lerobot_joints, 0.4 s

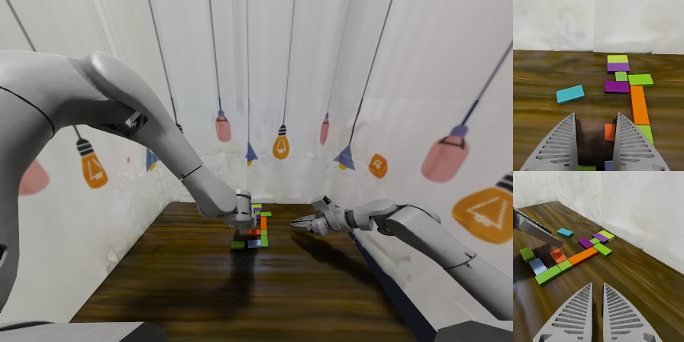R joints -79 -49 3 -128 29 -54 35, 363 -149 69, 51 57 -64, 75 -66 0, 15. L joints -47 16 148 -131 -159 -38 45, 378 74 50, 58 1 -82, 2 -100 0, 66. Base. Camera -122 25 585, 89 0 -45, 0 -100 1
{"right_j1.pos": -78.5, "right_j2.pos": -49.1, "right_j3.pos": 3.1, "right_j4.pos": -128.2, "right_j5.pos": 29.4, "right_j6.pos": -54.2, "right_j7.pos": 35.3, "right_grip.pos": 12, "left_j1.pos": -47.4, "left_j2.pos": 15.6, "left_j3.pos": 148.1, "left_j4.pos": -130.5, "left_j5.pos": -159.0, "left_j6.pos": -37.6, "left_j7.pos": 44.6, "left_grip.pos": 55, "forward.pos": 0.0, "left.pos": 0.0, "turn_left.pos": 0.0}

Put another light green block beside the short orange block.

{"right_j1.pos": -78.5, "right_j2.pos": -49.1, "right_j3.pos": 3.1, "right_j4.pos": -128.2, "right_j5.pos": 29.4, "right_j6.pos": -54.2, "right_j7.pos": 35.3, "right_grip.pos": 14, "left_j1.pos": -45.6, "left_j2.pos": 16.8, "left_j3.pos": 145.8, "left_j4.pos": -125.3, "left_j5.pos": -158.0, "left_j6.pos": -32.6, "left_j7.pos": 45.6, "left_grip.pos": 57, "forward.pos": -0.1, "left.pos": 0.3, "turn_left.pos": 0.0}
